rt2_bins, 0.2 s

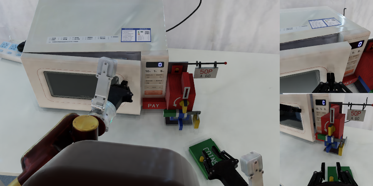R 420 -185 115, 85 50 -16, 50 -86 0, 25. L 594 74 190, 92 -23 -32, -25 -97 0, 0. Camera -46 -22 939, 63 5 -78, 8 -100 0

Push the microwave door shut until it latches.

0 128 128 128 128 128 128 162 141 121 124 127 126 136 255
